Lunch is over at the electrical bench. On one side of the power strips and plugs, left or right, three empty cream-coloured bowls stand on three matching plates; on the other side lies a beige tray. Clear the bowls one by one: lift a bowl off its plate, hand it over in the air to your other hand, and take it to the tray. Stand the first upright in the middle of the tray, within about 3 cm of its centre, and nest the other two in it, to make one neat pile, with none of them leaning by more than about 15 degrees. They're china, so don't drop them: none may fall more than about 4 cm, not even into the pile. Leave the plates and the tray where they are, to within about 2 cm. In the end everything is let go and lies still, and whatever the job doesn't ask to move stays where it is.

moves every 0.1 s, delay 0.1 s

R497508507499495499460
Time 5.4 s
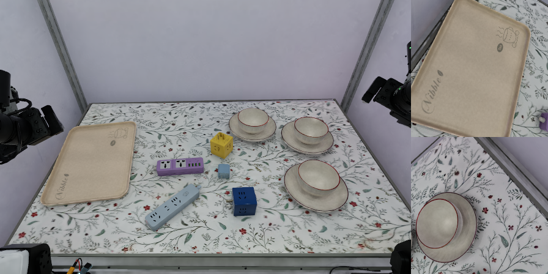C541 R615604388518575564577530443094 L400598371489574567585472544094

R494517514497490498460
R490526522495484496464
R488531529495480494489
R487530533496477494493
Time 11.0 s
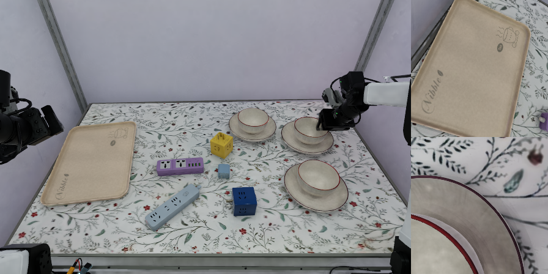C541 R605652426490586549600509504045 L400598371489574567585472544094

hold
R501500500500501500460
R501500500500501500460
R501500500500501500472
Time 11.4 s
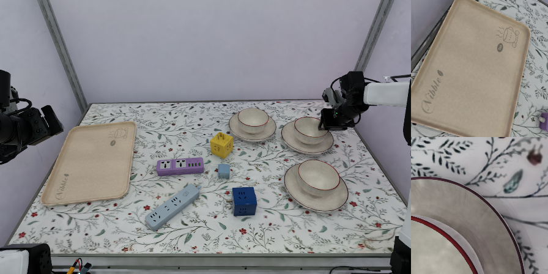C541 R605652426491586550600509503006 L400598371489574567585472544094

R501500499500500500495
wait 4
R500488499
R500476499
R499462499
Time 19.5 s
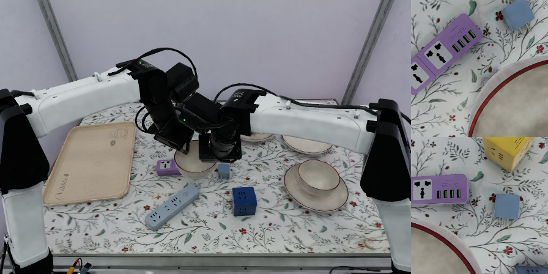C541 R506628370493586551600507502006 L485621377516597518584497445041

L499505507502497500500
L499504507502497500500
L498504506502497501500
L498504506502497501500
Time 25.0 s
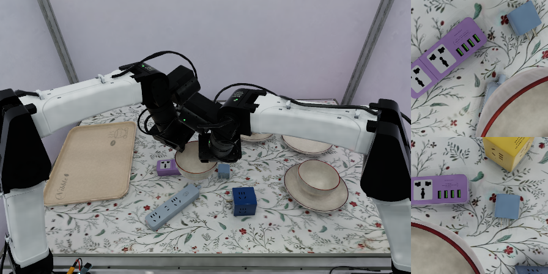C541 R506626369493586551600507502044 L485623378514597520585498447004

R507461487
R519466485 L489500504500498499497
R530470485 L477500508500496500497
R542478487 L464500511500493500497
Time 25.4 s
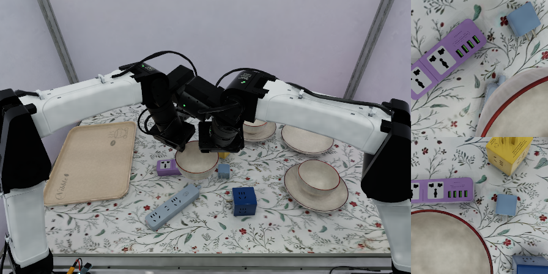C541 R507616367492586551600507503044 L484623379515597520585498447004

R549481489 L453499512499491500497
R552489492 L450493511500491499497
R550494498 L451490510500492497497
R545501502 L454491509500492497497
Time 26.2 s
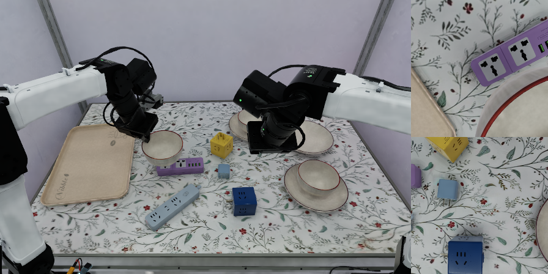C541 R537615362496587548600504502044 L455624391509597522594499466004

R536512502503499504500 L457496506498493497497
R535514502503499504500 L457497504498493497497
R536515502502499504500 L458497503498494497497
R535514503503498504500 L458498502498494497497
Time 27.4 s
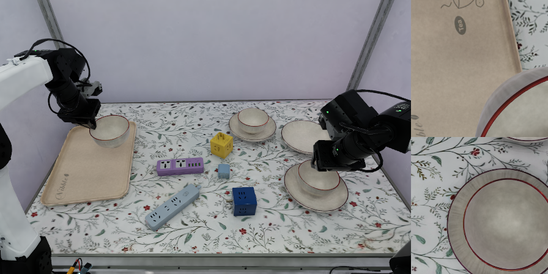C541 R577629360495587549600507499044 L411622405504597525600498494004

R534518502502496502500 L464514505494493496497
R533519502502496502500 L467521505495493496497
R531519501502495502500 L470526504495493496497
R523516502503494502500 L476531505497494496497
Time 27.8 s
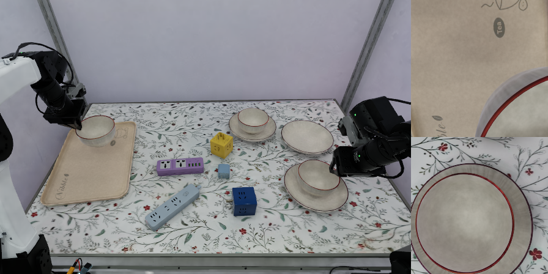C541 R590634359495588548600507498044 L398627408502598522600498503004

R515512502503494502500 L481535506498494496497
R505507503504494502500 L489532503498495496497
R500505504503495502500 L493531500497496495497
R498504503503497502500 L496529499497496495497
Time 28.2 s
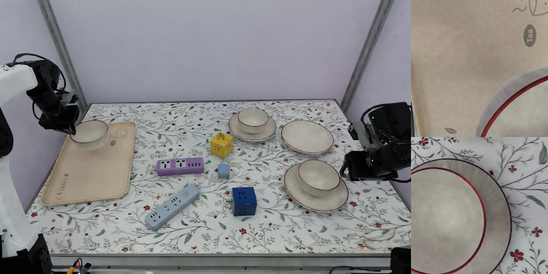C541 R595636359493587548600507501044 L391634411501598522600498508004

R497504503502498502500 L497527498498496495497
R498504503502499502500 L497526496497496496497
R498504503 L499523495497496496497
R499504503 L501519495497496496497
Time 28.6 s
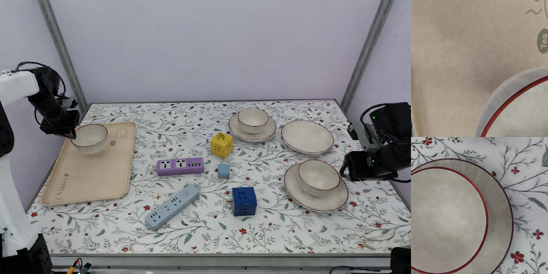C541 R595636360492587549600507503044 L389639412500598522599497510004

R499504502 L500518494497496496497
R499503501 L500518493497496495497
L499520492496496495497
L499520492496496495497
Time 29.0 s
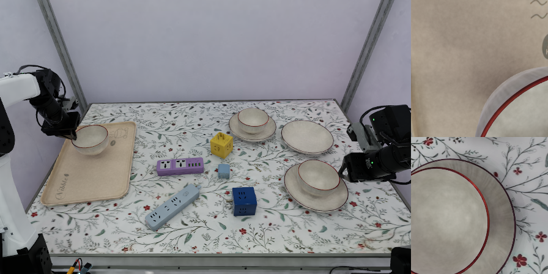C541 R594637360491586550600509503044 L388641413500597523599497511004

L501518492496497495497
L503515492496497496497
L504512491496497496497
L505511491496497495497
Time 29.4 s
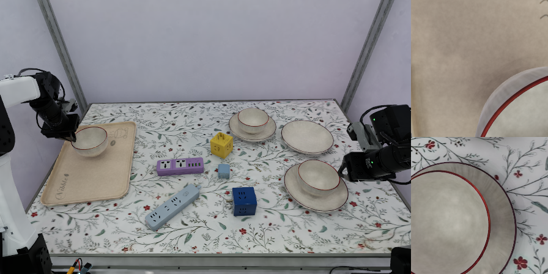C541 R594637360491586550600509503044 L387642414500597523599497512004

L505511490496498495497
L505511490496498496497
L504510491496498496497
L503507494497498497497
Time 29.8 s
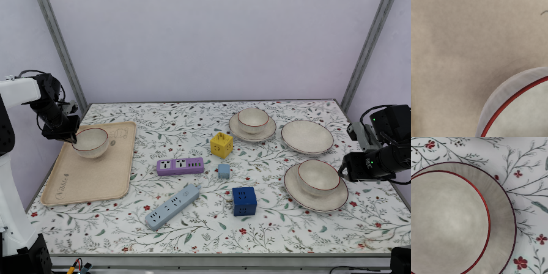C541 R594637360491586550600509503044 L388644412502598521599496513004

L502503497
L501501497
L501500497
L500500497
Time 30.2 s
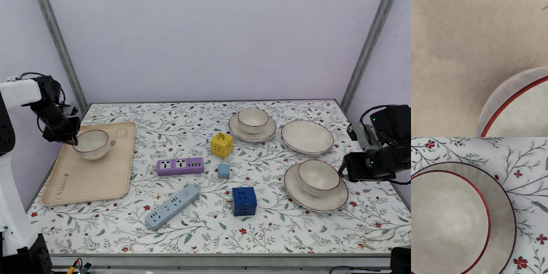C541 R594637360491586550600509503044 L389645412503598520599494515004

L500500498
L500500498
hold
hold
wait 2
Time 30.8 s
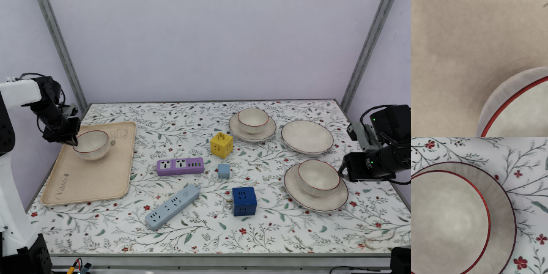C541 R594637360491586550600509503044 L389645411503598520599494515004

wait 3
L499502500
L500505500
L499507500
L499508502
L499508505
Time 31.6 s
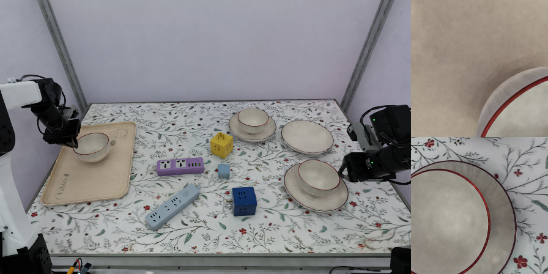C541 R594637360491586550600509503044 L389647410504598517599493515004

L498508507503501501497
L498510507503501501497
L498511507
L498510507
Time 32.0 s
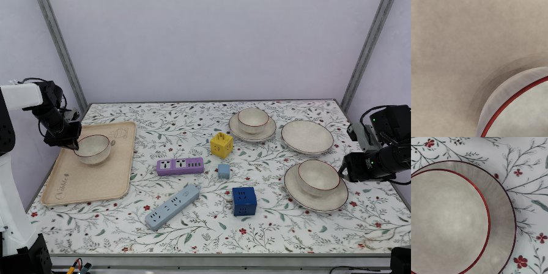C541 R594637360491586550600509503044 L389649410504598518599493515004

L500500500500500500497
L500500500
hold
hold
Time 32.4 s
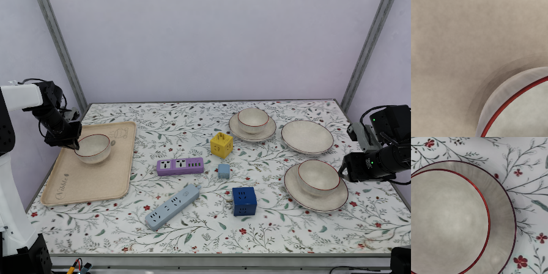C541 R594637360491586550600509503044 L389649410504598519599493515004

R501507508 L500500499500500500527
R502514515 L500500499500500500527
R502520523 L500500500500500500522
R503522529
R500520529504499500500 L499491498500500501510
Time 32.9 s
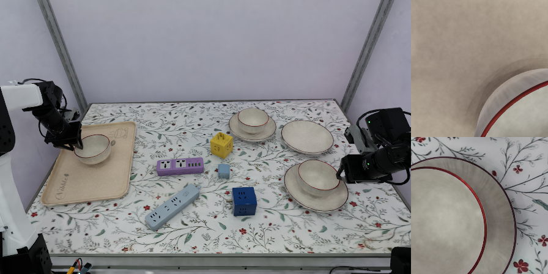C541 R595643362492588546600508501044 L389649410505598519599492515030

R498518528505498500500 L498482496500500501510
R496516524506498501500 L497471494500500501507
R496513522506498500500 L496462496
R496508519506498500500 L495461498504500501500
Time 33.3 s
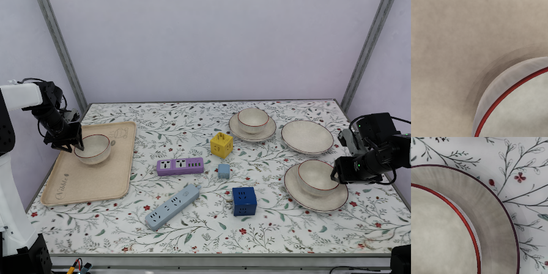C541 R595650367492588546600508501044 L390647408506599515598492515039

R496504516505498500500 L495461498504500501500
R498502514504499500500 L496466497504500501500
R498502512503499500500 L497469498503501501500
R499503510 L498472498503501501500
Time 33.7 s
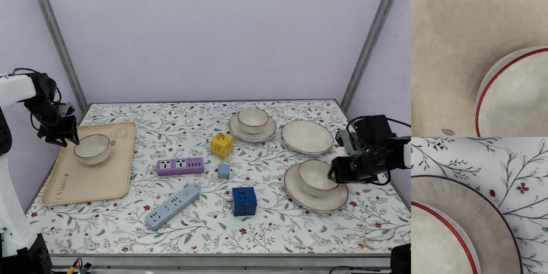C541 R595651370492587548600509501044 L389640407505599515598492517039

R499502508 L498473499504501501500
R499501507 L497474500504501502500
R498500507 L497474500505501502500
R499501506 L497473501505501502500
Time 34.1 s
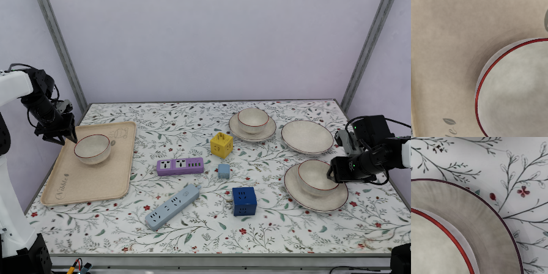C541 R595652371492587549600509501044 L389637406506599514598492517039

R499501505 L496474501505501502500
R499501505 L496477502505501502500
R499501504 L496480503505501502500
R499500503 L497483503505501501500
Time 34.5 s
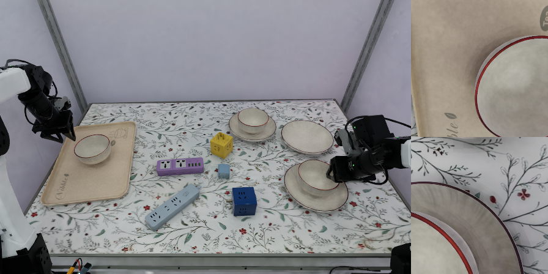C541 R595652371492587549600509501044 L388635405505599515598492517039

L497483503505501502500
L497483504505501502500
L497483504505501502500
L497484504505501502500
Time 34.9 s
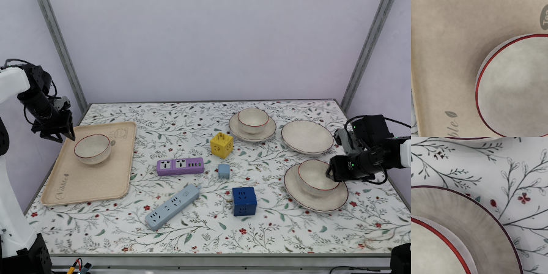C541 R595652372492586550600509502044 L388634405505599516598492516039

L498489503503501501500
L498496501
L499502500
L500505499
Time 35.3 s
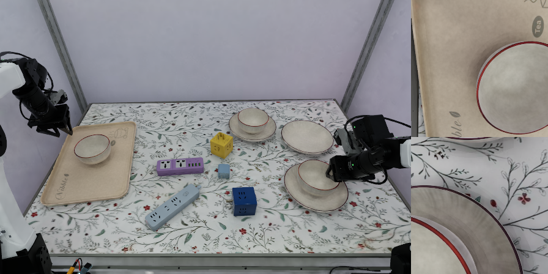C541 R595652372492586550600508502044 L388630406504598520599493515039

L500505499
L501505499
L501505499
L501505499
L500505499
L500505499
L501505499
L501505499
L500505499
L500505499
L500505499
L500504499
L500503499
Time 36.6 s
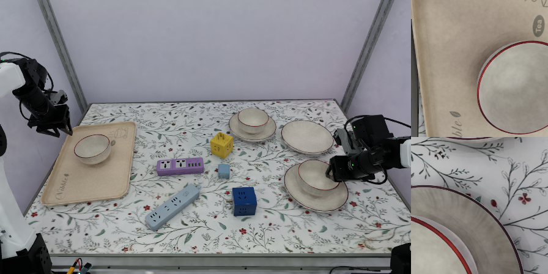C541 R595652372492586550600508502044 L388630406504598519599493515039

L500502500
hold
R500500500500500500460
R500500500500500500460
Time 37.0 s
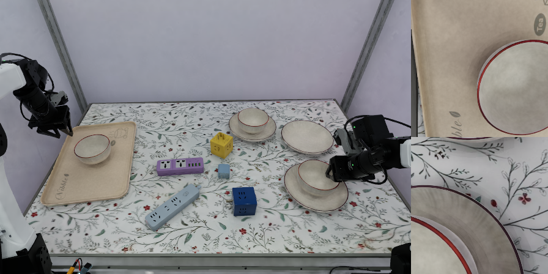C541 R595652372492586550600508502029 L388631406504598518599493515039

R500500500500500500472
hold
hold
hold
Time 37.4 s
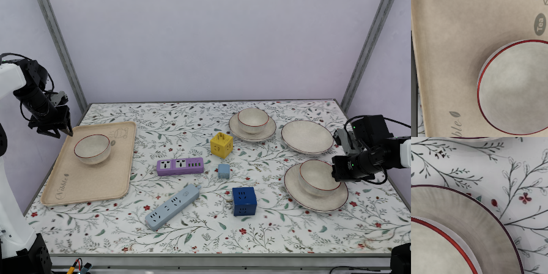C541 R594652372492586550600509502005 L388631406505598518599493515039

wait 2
R500488500 L508493497501502500500
R500477500 L516487494501504500500
R499463500 L525479491501507500500
R498450503 L532470488501509500500
R492439508505500501496 L538462486502511500500
R487438508506500501496 L538455486504512501500
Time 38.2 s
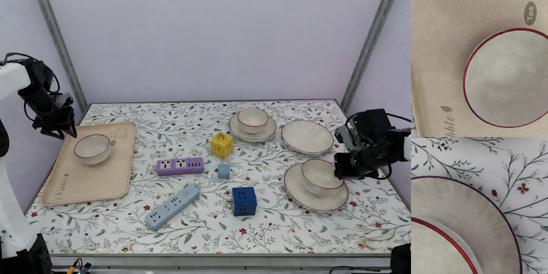C541 R594644371492588546600508502005 L395630403506599514599492509039

R478446504505501501496 L536451487505512501500
R472454501503502501496 L535451488506511500500
R466464501503503501496 L536454487505511500500
R464469503503505501496 L537458485505511500500
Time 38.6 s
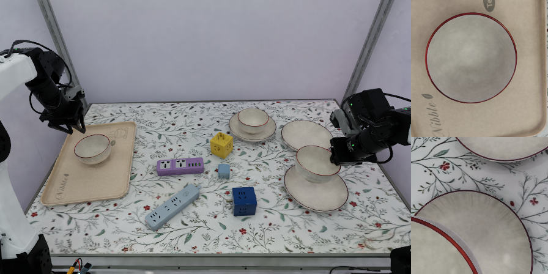C541 R585633370489588547599508508005 L405621400508599514600493499039

R462477505504506501496 L539462484504512500500
R461483507503507501496 L540464482505511500500
R461486508504508502496 L541467482505511500500
R460484510505508502496 L541469482505510499500
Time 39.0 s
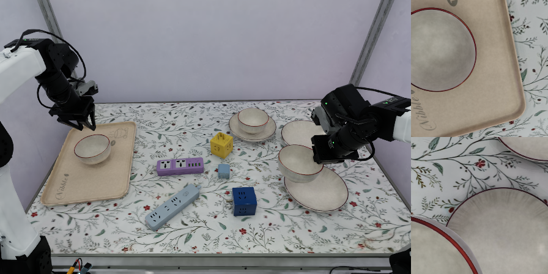C541 R571632368490589544599506510005 L417616396509599513599493486039

R460483511507509503496 L541473483505510499500
R458481512507508503496 L540476484505509499500
R458481513507508504496 L540478484505509499500
R457481513507508504496 L540479483506508499500
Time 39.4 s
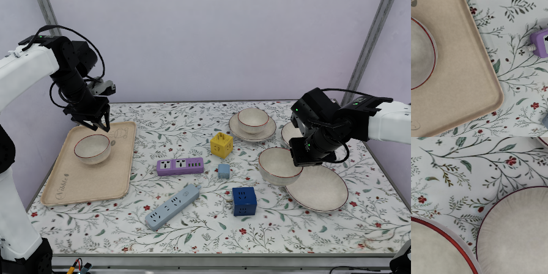C541 R560632367491589544599505509005 L429614392511599511597492476039

R457482513507508504496 L539480483506508499500
R457482511507508503496 L539481483506508499500
R456482511507507503496 L538484483505508499500
R456482511507507503496 L538485484504507499500
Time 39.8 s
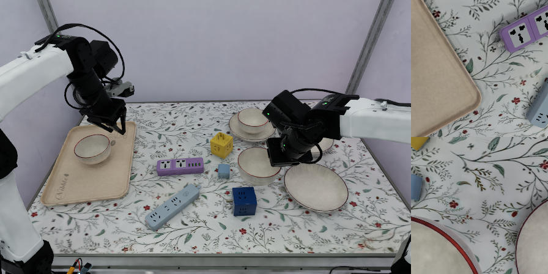C541 R544632367492589545600505509005 L443613386512599511593492464039

R457482511506507504496 L539485485505507499500
R457482511506507503496 L539485486505507499500
R457482510506507503496 L540485487505508498500
R457483509506507503496 L540486488505508498500
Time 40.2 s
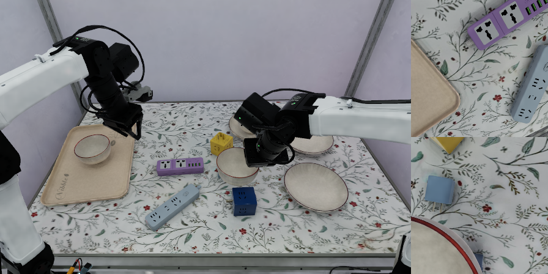C541 R531632368492589545600505508005 L454612381513599510589493455039

R458483508506507503496 L540489489504507499500
R463484508506506503496 L538491491503507499500
R472483509506506503496 L530491494503505499500
R478483509506506502496 L523491495502503499500
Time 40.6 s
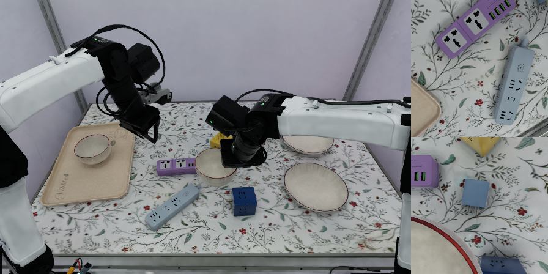C541 R516632367491589545600506508005 L467611377515598510584493445039

R482482510506506502496 L519490495502502499500
R483482510506506502496 L518490495502502499500
R485483509506505503496 L517491495502503499500
R488484508506505502496 L514491495502502499500
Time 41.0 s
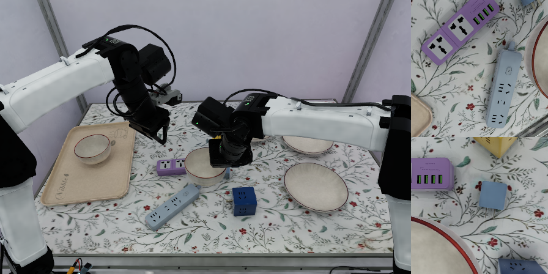C541 R511632367492589546600505506005 L472611375516598510582493443039

R491483508506504503496 L511491497503501499500
R491483509506504503496 L511491497503501499500
R490483509506504503496 L511490497503501499500
R489482510506504503496 L512490498503501499500
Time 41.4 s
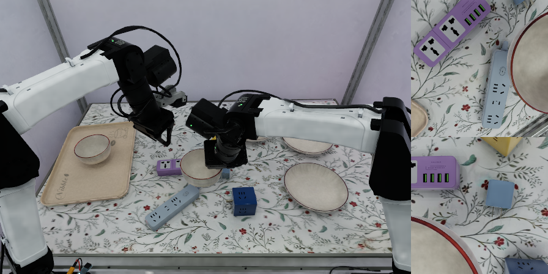C541 R509632367493589545600505506005 L474611374516598509581493441039

R488482509506504503496 L511490498
R493483508506504503496 L508491498
R496483508506504503496 L506491499
R498483509506504503496 L504491499
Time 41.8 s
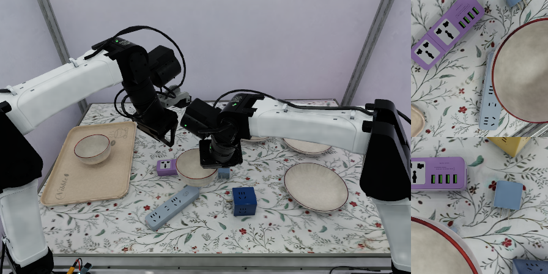C541 R506632367493589545600505506005 L476611373516598509580493440039

R499483510506504503496 L504491500
R498483510506504503496 L504491500
R498484509506504503496 L504491500
R499488507505503502496 L504492500
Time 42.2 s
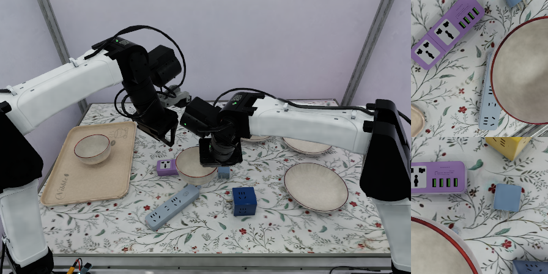C541 R506630368492587548600506504005 L476610373516598510580493441039

R500494504503502501496 L502495500
R500497501 L500498500
R499498500
R499498500
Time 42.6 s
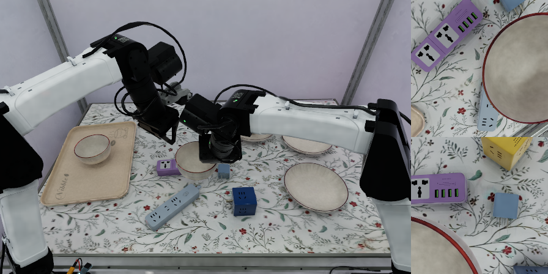C541 R506629370493586551600506502005 L477609373517598511580493441039

R499498499
R499498499
R499498499
R499498499
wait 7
L507507505
L514514510501500501500
L520521515
L525523518502500501500
L521516515
